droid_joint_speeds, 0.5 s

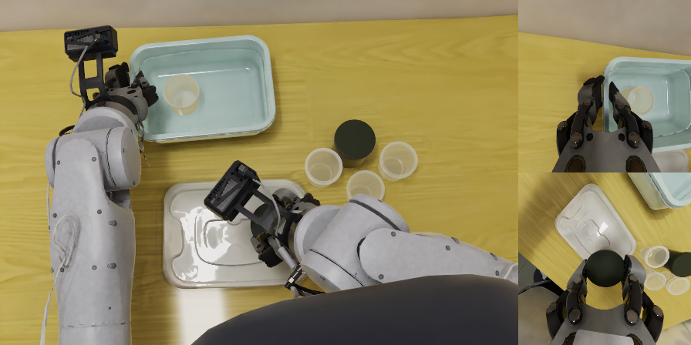R joints -55 -62 32 -119 -59 21 82, 325 -6 123, 30 32 -90, 72 -70 -1, 59. L joints 64 -95 -87 -76 84 2 -47, 585 171 71, 71 -13 -69, -3 -99 15, 8. Camera 186 29 1008, 24 -3 -97, -13 -99 0

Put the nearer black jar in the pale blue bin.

[0.38, -0.18, -0.11, 0.36, 0.08, 0.45, 0.02, 0.85, 0.00, 0.00, 0.00, 0.00, 0.00, 0.00, 0.00, 1.00]
